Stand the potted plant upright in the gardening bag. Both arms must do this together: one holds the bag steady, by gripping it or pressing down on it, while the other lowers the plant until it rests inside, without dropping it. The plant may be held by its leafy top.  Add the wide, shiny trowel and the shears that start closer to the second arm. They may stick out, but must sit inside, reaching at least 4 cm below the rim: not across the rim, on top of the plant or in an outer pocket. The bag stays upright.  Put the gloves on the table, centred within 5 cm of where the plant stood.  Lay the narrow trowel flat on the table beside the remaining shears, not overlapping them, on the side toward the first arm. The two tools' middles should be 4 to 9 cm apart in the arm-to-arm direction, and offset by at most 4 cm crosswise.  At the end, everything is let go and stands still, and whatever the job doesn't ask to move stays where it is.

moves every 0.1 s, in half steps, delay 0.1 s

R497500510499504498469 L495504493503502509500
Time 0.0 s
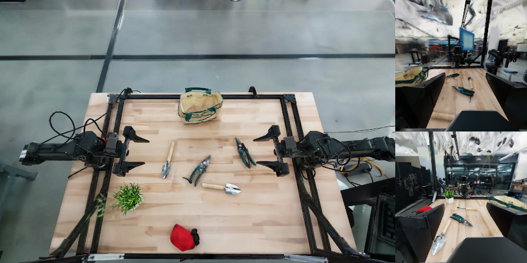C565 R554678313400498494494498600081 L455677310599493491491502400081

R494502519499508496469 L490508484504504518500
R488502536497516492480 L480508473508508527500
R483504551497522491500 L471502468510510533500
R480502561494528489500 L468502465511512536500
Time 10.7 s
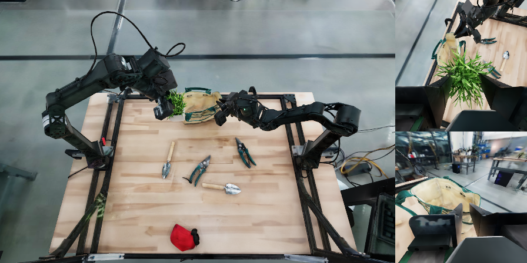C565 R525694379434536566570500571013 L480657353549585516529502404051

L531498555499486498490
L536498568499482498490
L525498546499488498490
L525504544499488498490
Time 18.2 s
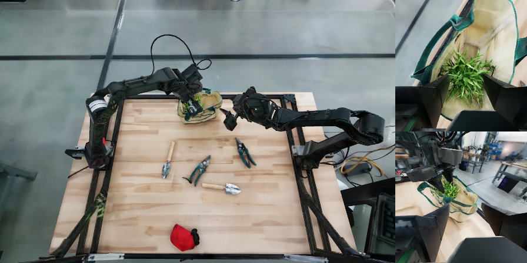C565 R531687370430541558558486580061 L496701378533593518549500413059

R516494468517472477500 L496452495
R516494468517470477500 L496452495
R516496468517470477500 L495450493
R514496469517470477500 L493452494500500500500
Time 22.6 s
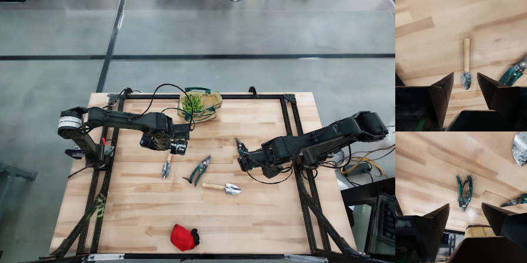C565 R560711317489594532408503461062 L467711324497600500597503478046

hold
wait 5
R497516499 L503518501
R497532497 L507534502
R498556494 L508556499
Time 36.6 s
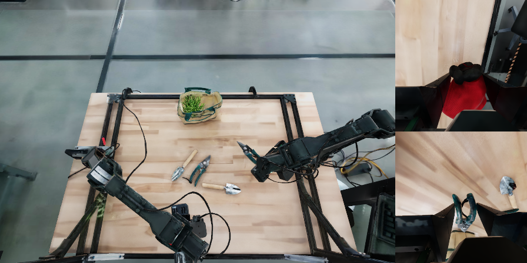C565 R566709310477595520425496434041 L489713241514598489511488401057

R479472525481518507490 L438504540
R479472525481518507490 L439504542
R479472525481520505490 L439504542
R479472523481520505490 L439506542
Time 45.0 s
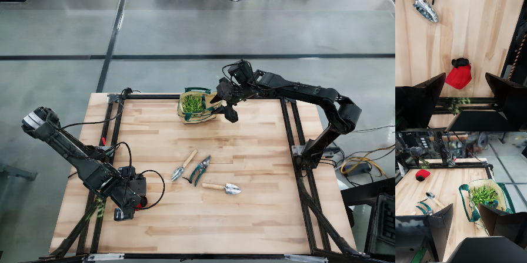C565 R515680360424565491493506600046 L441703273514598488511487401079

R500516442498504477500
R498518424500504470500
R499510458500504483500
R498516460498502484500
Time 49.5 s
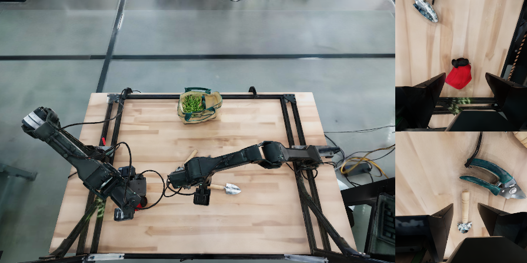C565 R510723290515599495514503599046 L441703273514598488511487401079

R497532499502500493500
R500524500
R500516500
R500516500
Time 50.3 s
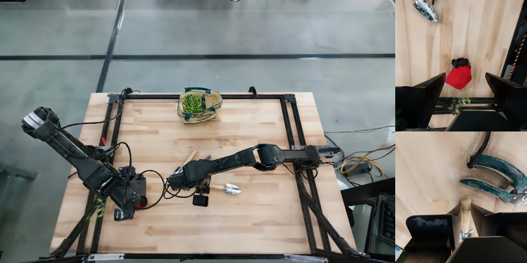C565 R510730290518598496514501599016 L441703273514598488511487401079

R499500498500500500485
R500500500500500500485
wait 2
R502488499501500502490
R502474499500500504490
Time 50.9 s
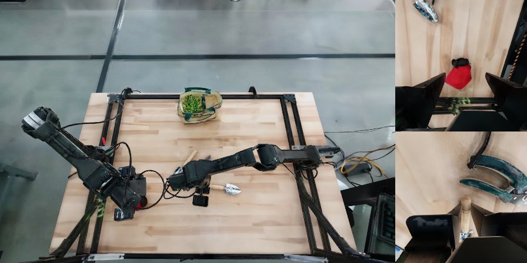C565 R510730290518598496514501599016 L441703273514598488511487401079

R503442501497500510490
R505416502497500514490
R505420502499500513490
R506440500497500510490
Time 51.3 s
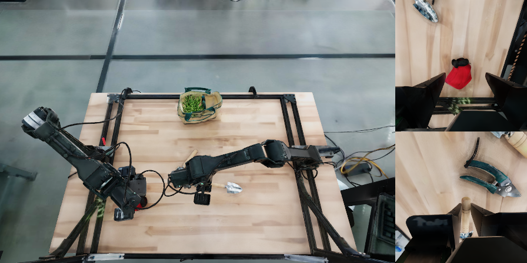C565 R510718290511599495514504599016 L441703273514598488511487401079

R503472501
R502490499
hold
hold
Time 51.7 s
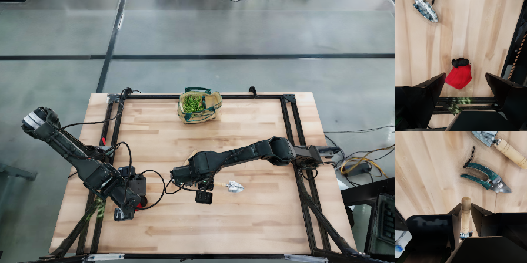C565 R511712290508600494514505599016 L441703273514598488511487401079

R501488515502500506490
R501472532505502513490
R501448559509506524490
R501430578512506532490
R503424588511508536490
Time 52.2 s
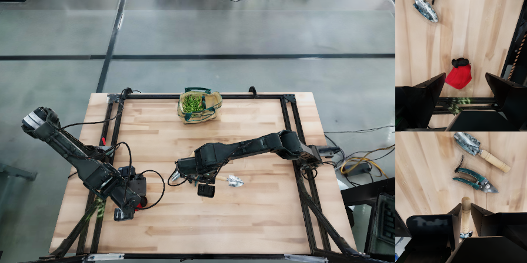C565 R511705298496600497516503599016 L441703273514598488511487401079

R502424587511508536490
R502424587511508536490
R502424587513506536490
R504424586512506534490
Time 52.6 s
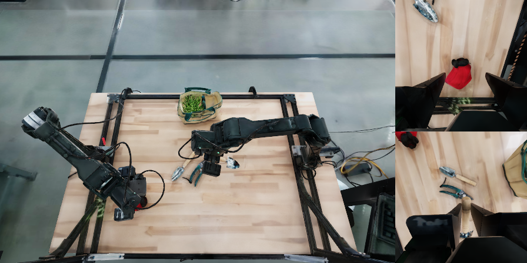C565 R511689316471596506521501598016 L441703273514598488511487401079

R502424587512508534490
R501422585511508536490
R504422586511508536490
R504422586511508536490
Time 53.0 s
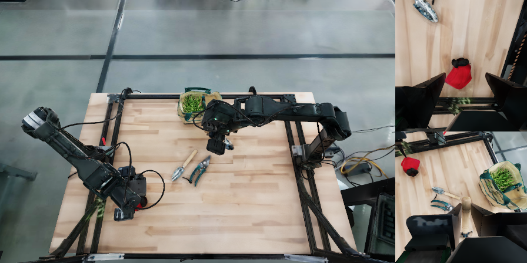C565 R511673333449585515526498597016 L441703273514598488511487401079

R504424586513508536490
R502426587513508536490
R503430588511506534490
R504444580509506531490
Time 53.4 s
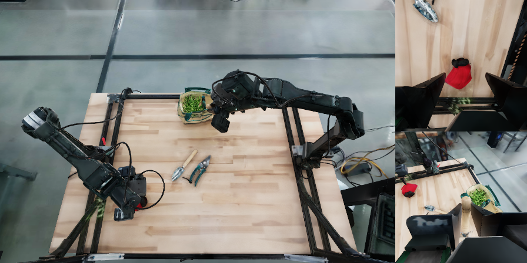C565 R512658350431568525532498595016 L441703273514598488511487401079

R503460571510504526490
R502468563509504524490
R502478570506504523490
R503482571506506523490
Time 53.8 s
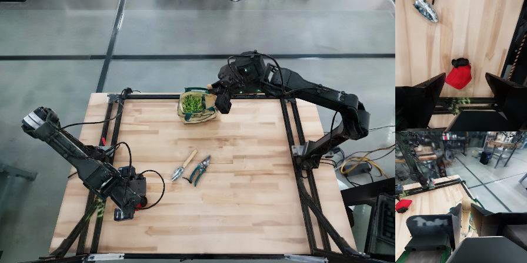C565 R512650365421552531535499593016 L441703273514598488511487401079

R503486571508504523490
R504502569508504523490
R503516567508504523490
R502546546503504514490
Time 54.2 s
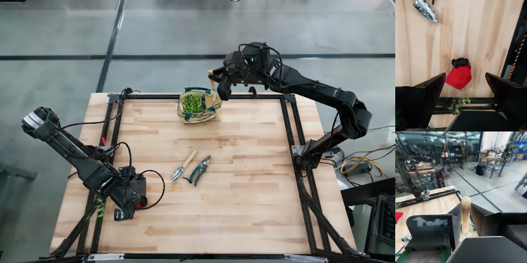C565 R513649379414537536539500592016 L441703273514598488511487401079

R500566523500502506490
R498546505
R499548503
R501558502
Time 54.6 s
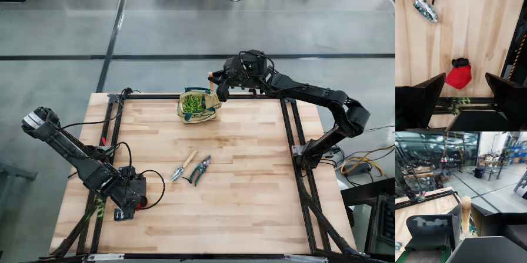C565 R513659384413533537540501592016 L441703273514598488511487401079

R502554499
R500554500
R500562500
R500556500
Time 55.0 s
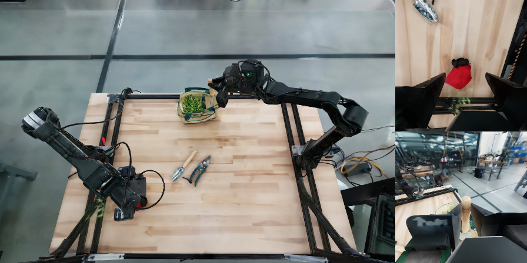C565 R514670384413532537540501592016 L441703273514598488511487401079

R500546500
R500542500
R500544500
R500532500
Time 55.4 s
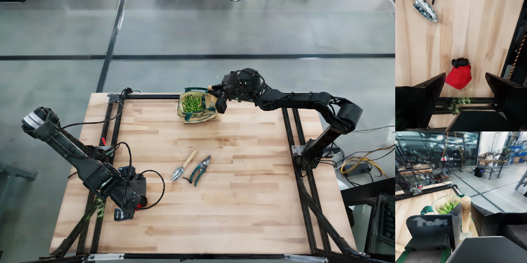C565 R514680383413533537540501592016 L441703273514598488511487401079

R501524502
R501524502
R500520500
R500518500
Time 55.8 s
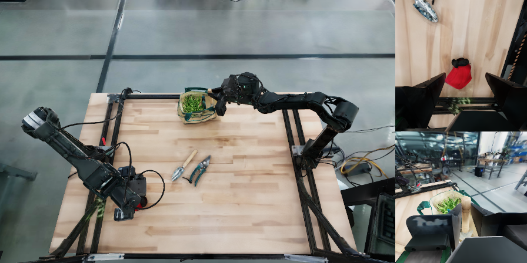C565 R514685384413533537540501592016 L441703273514598488511487401079

R500512500
R500510500
R500510500
R500512500
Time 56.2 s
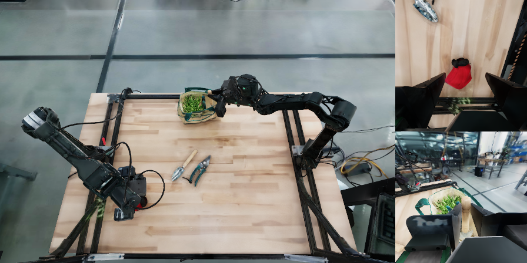C565 R514687384413533537540501592016 L441703273514598488511487401079

R500512500
R500508500
R500504500
hold
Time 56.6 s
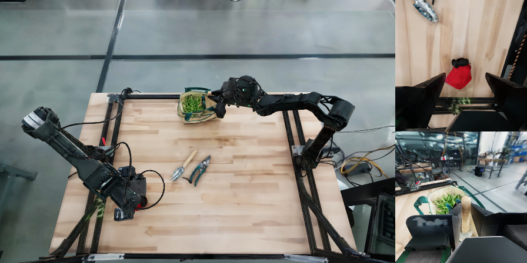C565 R514689384413533537540501592016 L441703273514598488511487401079

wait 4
R500500500500500500515
R500500500500500500515
R499500498500500500512
hold
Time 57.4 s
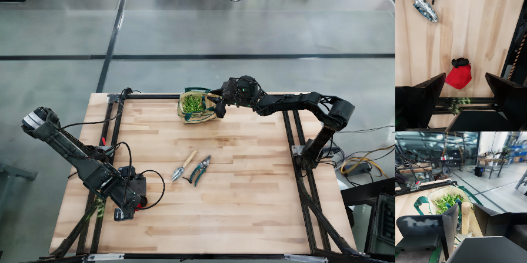C565 R514689384413533537540501592029 L441703273514598488511487401079

hold
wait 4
R506492498
R513482495
R530460489
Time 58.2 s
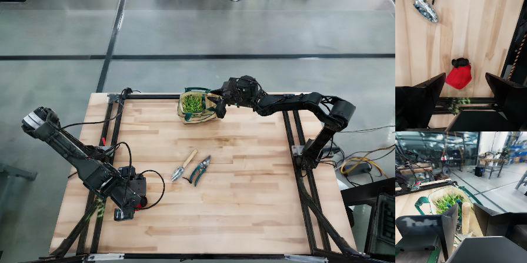C565 R515688383413532537540501592029 L441703273514598488511487401079

R541444483
R550430475500498500540
R555428471500498500540
R551438477500500500539
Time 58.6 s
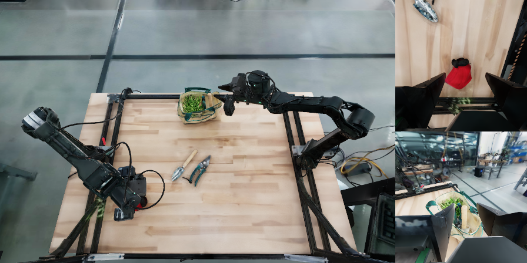C565 R523676380413532537540502592052 L441703273514598488511487401079

R544446482500500500519
R524472489500500500508
R507488495
hold
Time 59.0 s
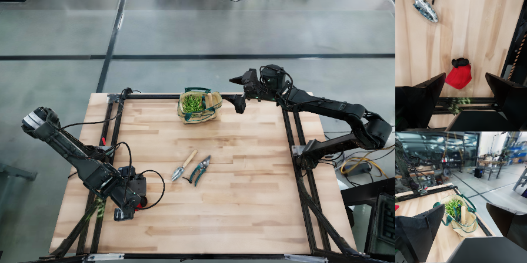C565 R530667376413532537540502592080 L441703273514598488511487401079

hold
hold
hold
hold
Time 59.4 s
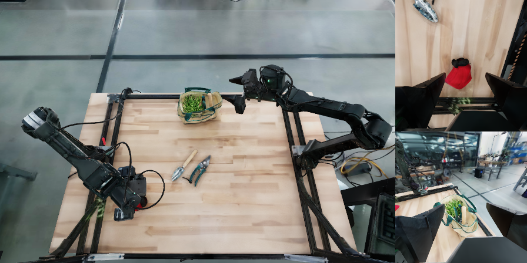C565 R530667376413532537540502592080 L441703273514598488511487401079

hold
hold
hold
hold
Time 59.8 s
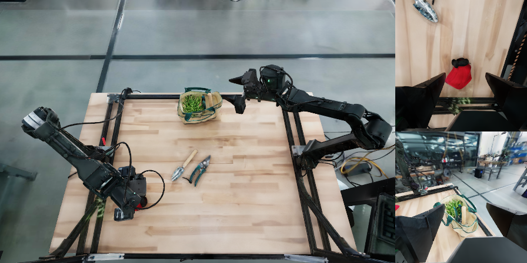C565 R530667376413532537540502592080 L441703273514598488511487401079

hold
hold
hold
hold
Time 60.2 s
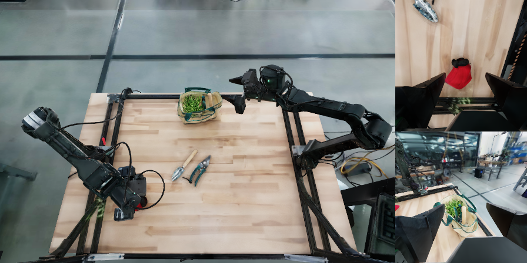C565 R530667376413532537540502592080 L441703273514598488511487401079

done
